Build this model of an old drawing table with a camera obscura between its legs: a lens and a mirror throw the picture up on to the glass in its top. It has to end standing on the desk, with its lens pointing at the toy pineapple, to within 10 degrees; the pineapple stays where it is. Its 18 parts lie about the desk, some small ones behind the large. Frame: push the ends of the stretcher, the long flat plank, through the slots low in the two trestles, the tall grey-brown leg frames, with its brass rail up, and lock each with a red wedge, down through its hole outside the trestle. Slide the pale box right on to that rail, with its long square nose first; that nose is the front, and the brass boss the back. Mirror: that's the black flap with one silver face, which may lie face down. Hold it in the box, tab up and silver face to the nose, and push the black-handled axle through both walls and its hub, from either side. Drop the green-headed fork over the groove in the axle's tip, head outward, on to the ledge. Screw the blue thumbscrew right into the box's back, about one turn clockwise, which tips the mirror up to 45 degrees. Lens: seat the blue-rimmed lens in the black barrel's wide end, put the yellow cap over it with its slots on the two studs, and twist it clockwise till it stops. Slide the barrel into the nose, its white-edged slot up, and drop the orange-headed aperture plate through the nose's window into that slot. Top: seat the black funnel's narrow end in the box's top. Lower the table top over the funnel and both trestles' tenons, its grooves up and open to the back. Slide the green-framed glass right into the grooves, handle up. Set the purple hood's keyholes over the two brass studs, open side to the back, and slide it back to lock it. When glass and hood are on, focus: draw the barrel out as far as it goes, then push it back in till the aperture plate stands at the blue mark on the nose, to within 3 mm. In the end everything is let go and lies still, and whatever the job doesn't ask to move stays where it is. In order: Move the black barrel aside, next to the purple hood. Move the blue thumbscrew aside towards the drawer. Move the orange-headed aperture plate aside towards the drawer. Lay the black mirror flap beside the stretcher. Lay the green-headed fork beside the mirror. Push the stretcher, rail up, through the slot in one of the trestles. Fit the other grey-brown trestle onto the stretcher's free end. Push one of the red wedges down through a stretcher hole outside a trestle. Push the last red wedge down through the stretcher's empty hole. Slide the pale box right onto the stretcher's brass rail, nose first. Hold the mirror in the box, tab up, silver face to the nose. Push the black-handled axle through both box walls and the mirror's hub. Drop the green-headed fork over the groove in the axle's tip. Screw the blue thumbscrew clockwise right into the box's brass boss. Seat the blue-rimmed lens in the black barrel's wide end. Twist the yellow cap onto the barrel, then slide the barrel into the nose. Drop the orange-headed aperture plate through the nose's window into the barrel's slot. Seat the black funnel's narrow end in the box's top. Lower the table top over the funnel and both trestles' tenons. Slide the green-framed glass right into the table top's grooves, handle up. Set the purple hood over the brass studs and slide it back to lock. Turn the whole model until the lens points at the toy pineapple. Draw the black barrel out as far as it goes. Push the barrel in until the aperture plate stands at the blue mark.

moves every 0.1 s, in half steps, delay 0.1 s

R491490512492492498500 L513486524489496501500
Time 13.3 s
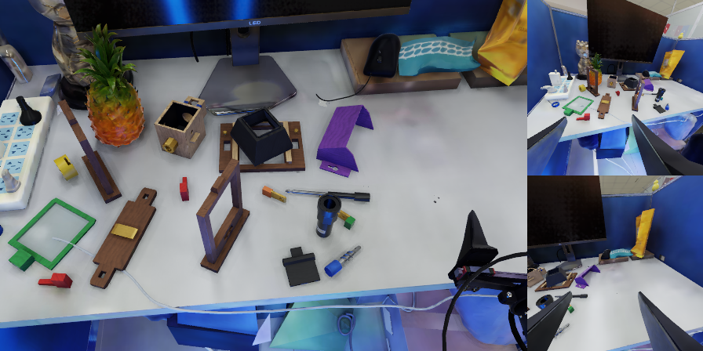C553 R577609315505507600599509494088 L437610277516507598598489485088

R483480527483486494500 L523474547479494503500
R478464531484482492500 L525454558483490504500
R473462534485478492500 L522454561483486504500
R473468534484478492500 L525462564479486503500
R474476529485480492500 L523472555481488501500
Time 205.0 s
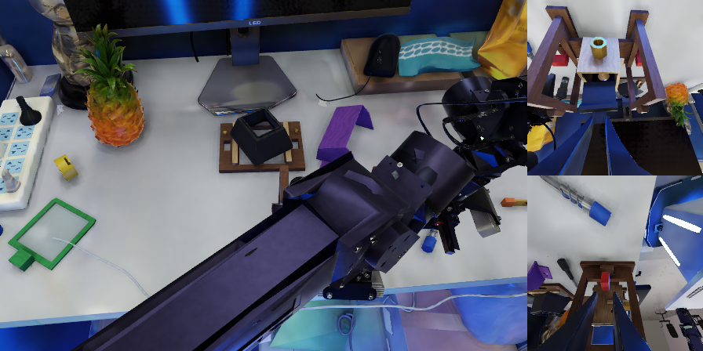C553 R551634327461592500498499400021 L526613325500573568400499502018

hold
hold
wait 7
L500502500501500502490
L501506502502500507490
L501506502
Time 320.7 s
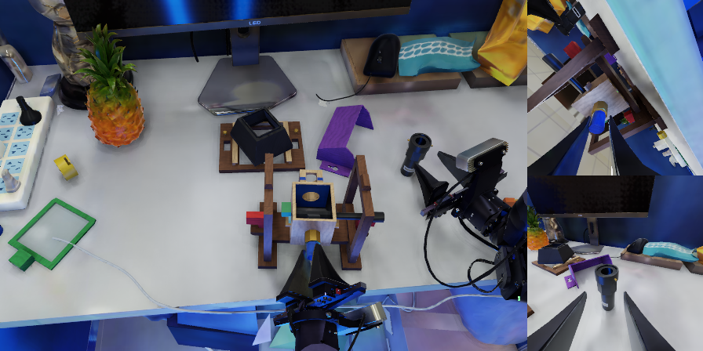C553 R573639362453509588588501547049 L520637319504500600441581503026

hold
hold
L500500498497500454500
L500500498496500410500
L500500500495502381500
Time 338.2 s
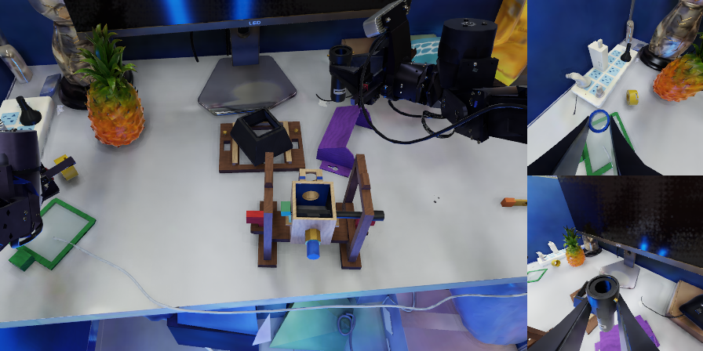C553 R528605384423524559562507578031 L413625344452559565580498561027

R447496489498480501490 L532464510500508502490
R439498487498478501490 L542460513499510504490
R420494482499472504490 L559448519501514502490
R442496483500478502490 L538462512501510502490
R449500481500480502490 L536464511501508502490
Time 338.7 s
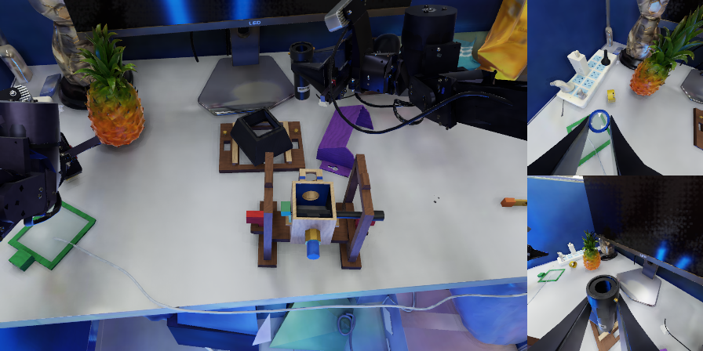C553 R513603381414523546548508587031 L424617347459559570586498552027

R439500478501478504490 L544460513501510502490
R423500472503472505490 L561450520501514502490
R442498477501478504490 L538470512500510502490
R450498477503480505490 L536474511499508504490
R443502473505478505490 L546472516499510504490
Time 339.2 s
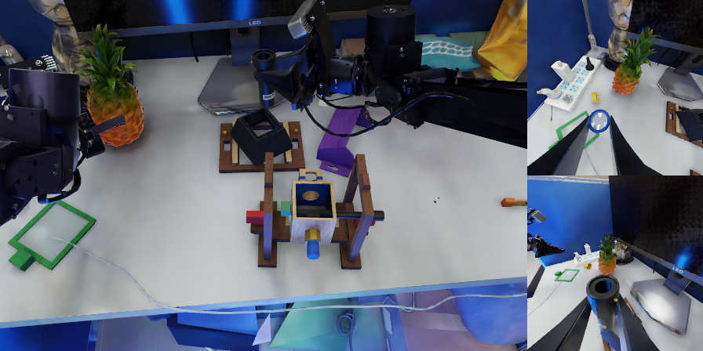C553 R500603376407519532534508594031 L436608351467559574591498542027

R426506465505472505490 L563460520501516502490
R445502472503478505490 L540474512501510502490
R455502476503484505490 L538478512501510504490
R452504477505484505490 L549474519501512504490
R437510472505480505490 L566464523501518502490
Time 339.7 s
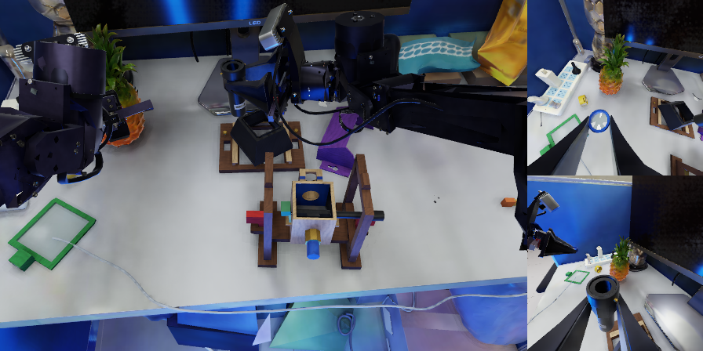C553 R487604370403515519520506598031 L449601355476558578595498530027

R455506476503484505490 L544476513501512502490
R468506481503488505490 L540482512501512504490
R471504484503490505490 L551480519501516504490
R467508483503490503490 L567474521503522503490
R473506483501490502490 L546482514501516502490
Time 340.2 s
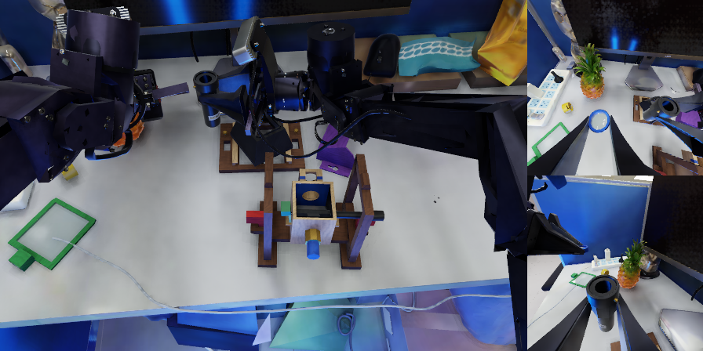C553 R478606366401512512512504599031 L462596358488557581599498516027

R471506482503488503490 L532494512501514502490
R468508481503488505490 L526498513503514503490
R466512479503488505490 L530498514503516503490
R467510477503488503490 L528494513506514501490
R475506483503490503490 L522494512506510501490
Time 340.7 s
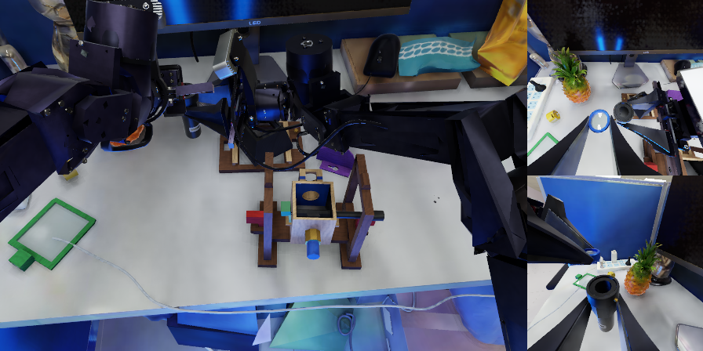C553 R471609362401509505505501600031 L469596360498557582600499503027

R483504487501492502490 L518494511506506501490
R488504491 L510494509
R493502494 L508498508504504501490
R497500497 L506502508504504501490
L506508508504504501490
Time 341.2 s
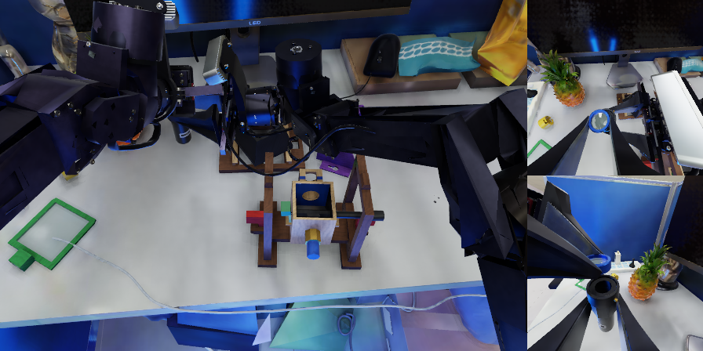C553 R470609361400508504504501600031 L471597360502557582600499499027

L504510509503504503490
L502504509
L498500508
L496498507
L494498507
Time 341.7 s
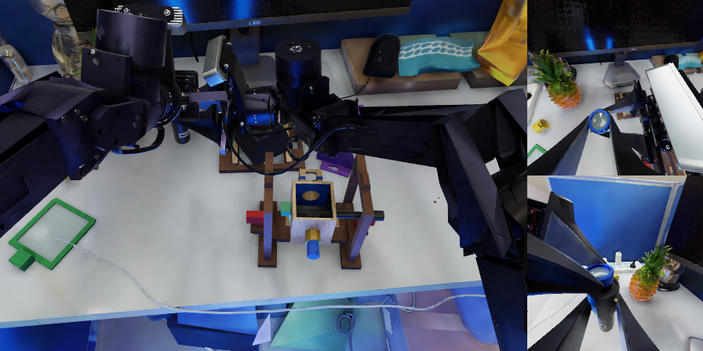C553 R469609361400508502502501600031 L473599361504557582600500495027

L495498505
L495498505
L495498505
L495498503
hold
hold
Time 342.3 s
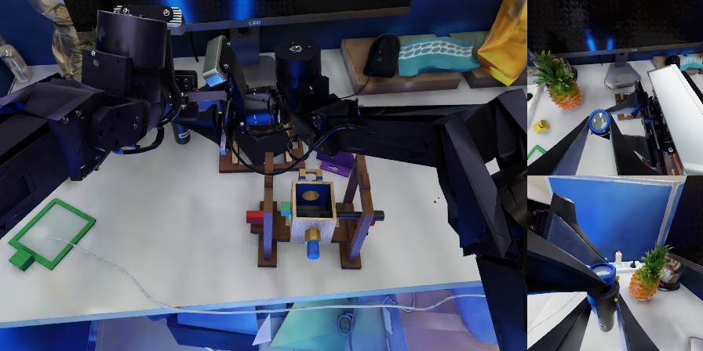C553 R469609361400508502502501600031 L472598361503556583600500497027

hold
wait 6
L500504500501498502490
L500508500501496504490
L502510500500496508490
L504512499499498510490
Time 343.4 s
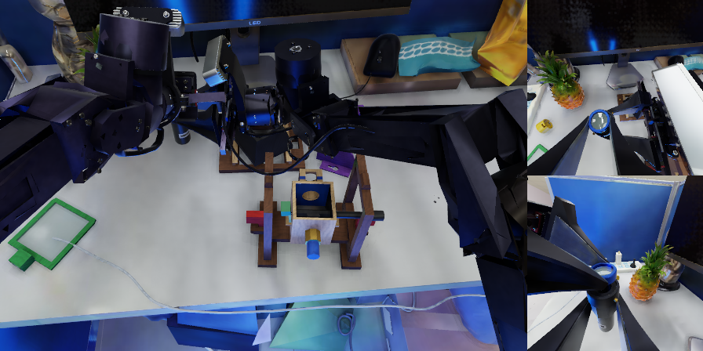C553 R469609361400508502502501600031 L471599361499555583600503499027

L504510499498500508490
hold
hold
hold
hold
hold
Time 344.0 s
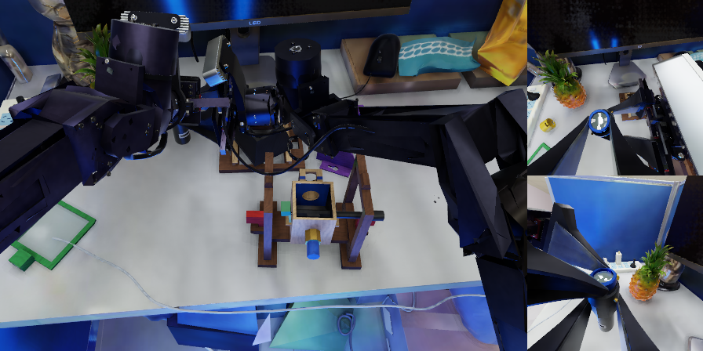C553 R469609361400508502502501600031 L472601361497556583600506499027

hold
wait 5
L500498500
L501498502500500498490
L501500502
L502504500
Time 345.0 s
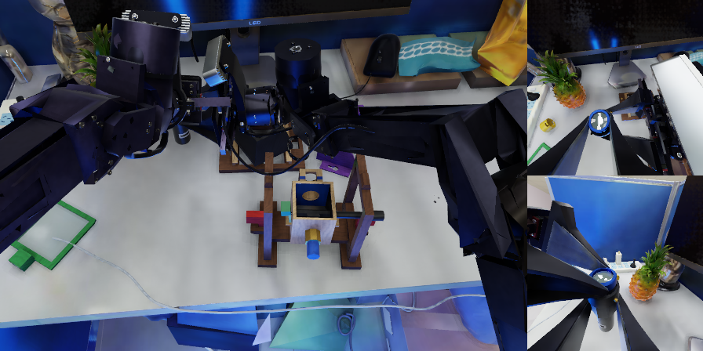C553 R469609361400508502502501600031 L472601361498556583600506499027

hold
hold
hold
hold
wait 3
L502500500500500498514
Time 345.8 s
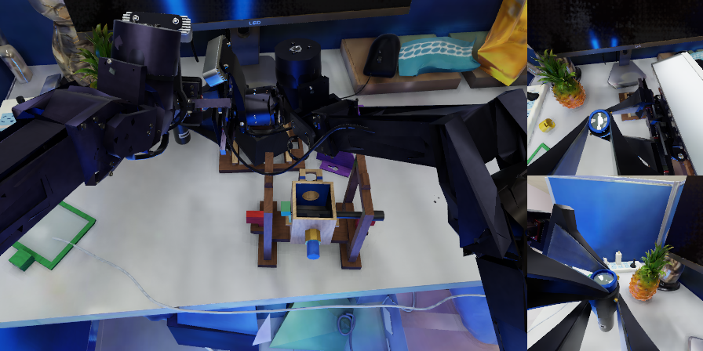C553 R469609361400508502502501600031 L472601362498556583600506499027

L500500500500500498512
L500500500500500500510
hold
hold
hold
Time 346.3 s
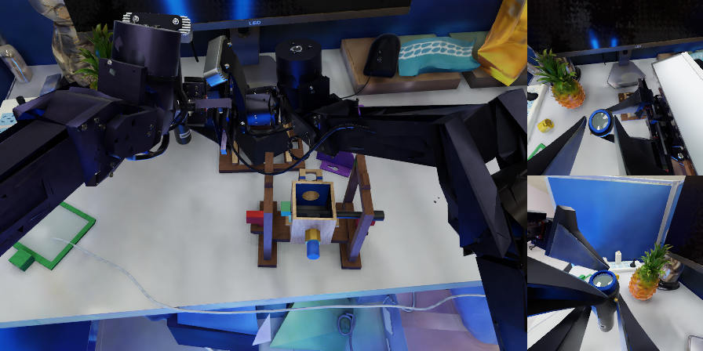C553 R470609361400509503503501600031 L472601362498556583600506499038

L500486477
L501472457
L501472465
L497484487
L492502498
L494504500
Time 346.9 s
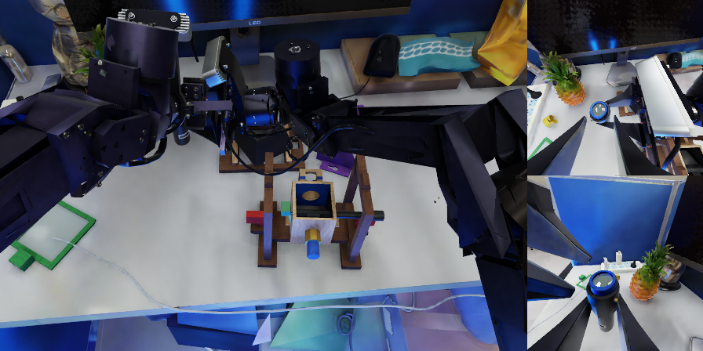C553 R469609361400508502502501600031 L473597356499556583600506498038

L496502501
L496502501
hold
hold
hold
